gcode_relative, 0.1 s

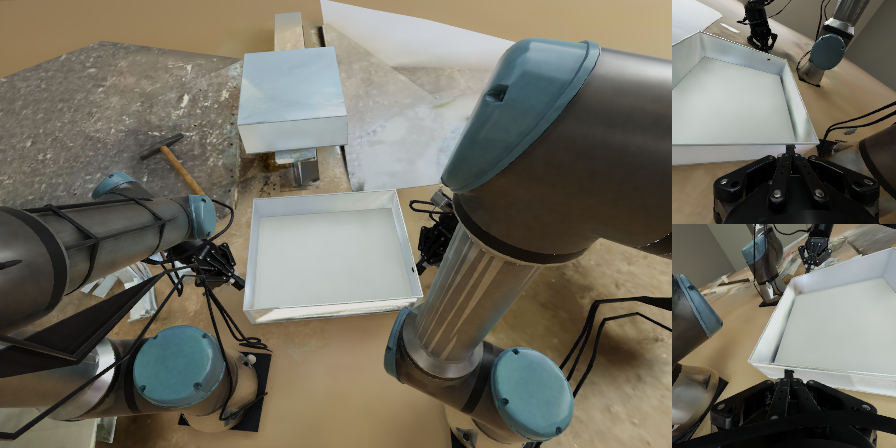R 270 -143 66, -52 53 -67, 85 38 -36, 0. L 200 252 80, -28 -69 -67, -93 2 36, 0. Camera -111 -8 766, 58 7 -81, 8 -100 -3

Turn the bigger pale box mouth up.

T1 G91 G1 X-0.2 Y0.0 Z-1.0 A0.0 B0.0 C0.0 S0.1
T2 G91 G1 X-0.1 Y0.0 Z-1.3 A0.0 B0.0 C0.0 S0.5
